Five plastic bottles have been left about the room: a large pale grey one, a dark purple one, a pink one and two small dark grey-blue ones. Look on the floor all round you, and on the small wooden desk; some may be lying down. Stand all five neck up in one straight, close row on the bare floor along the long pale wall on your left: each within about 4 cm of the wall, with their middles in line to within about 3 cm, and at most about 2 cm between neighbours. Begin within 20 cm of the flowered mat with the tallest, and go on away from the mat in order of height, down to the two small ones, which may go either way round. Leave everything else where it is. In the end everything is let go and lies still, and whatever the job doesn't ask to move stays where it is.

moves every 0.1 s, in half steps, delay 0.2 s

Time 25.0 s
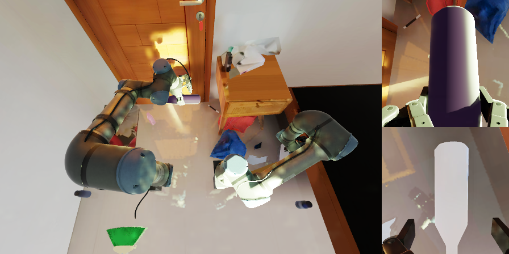C563 R697824356505599516594501467088 L480704401524596514518510402060

L367582472497500518490
L367584472498500516490
L365582469498500516490
L367582472496500516490
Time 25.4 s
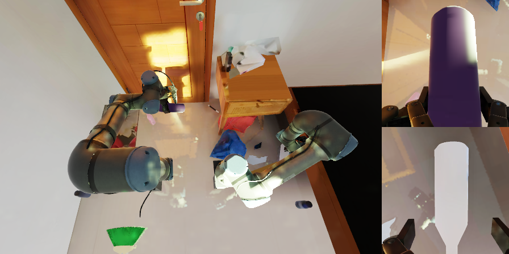C563 R697824356505599516594501467088 L456719397513598512517510402060

L365580467493500517490
L365580467493500517490
L366580463494500515490
L366580463494500515490
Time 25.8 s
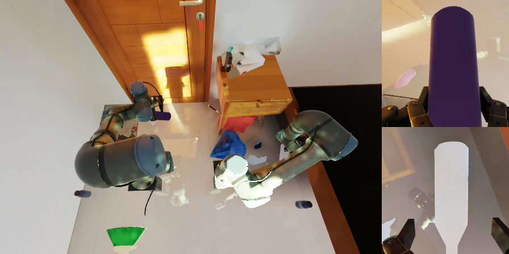C563 R697824356505599516594501467088 L434732392504599510516509402060

L365578459492500515490
L365576459490500515490
L365572457490500513490
L365572455490500513490
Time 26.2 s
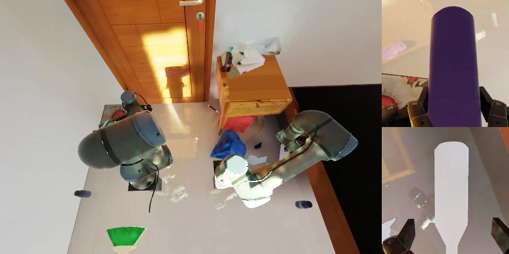C563 R697824356505599516594501467088 L406748385493600505515506401060

L366570449492500513490
L366570447492500513490
L369568446492500513490
L367568443492502513490
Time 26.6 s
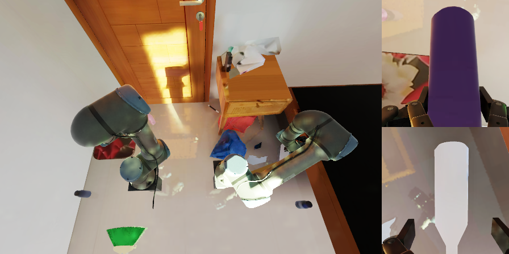C563 R697824356505599516594501467088 L381761377485599499514502401060

L370568438494502515490
L370566434496502516490
L375566428495502517490
L376564426497502518490
